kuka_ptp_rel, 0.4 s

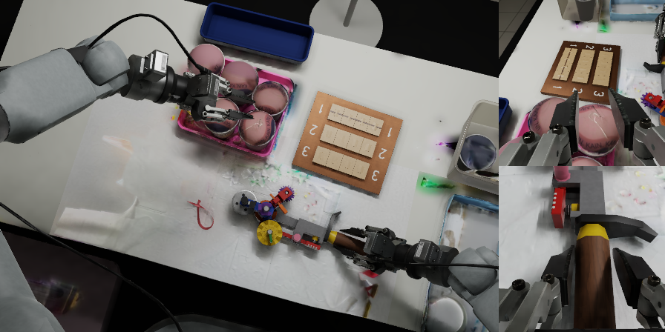R joints -33 46 -56 63 27 23 -30, 325 -110 17, 10 75 -66, 99 -11 3, 37. L joints -3 -43 83 -64 -61 -25 43, 495 137 203, 15 -82 -55, -98 -18 0, 26. Camera 142 42 1317, 22 6 -97, 26 -97 0

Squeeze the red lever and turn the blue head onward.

R: PTP_REL {A1 1.54, A2 -8.29, A3 0.55, A4 10.26, A5 0.88, A6 -3.35, A7 -1.17}
R: GRIP(67.5)
L: PTP_REL {A1 -8.49, A2 3.11, A3 7.93, A4 -18.83, A5 32.77, A6 9.14, A7 -18.08}
L: GRIP(0.0)
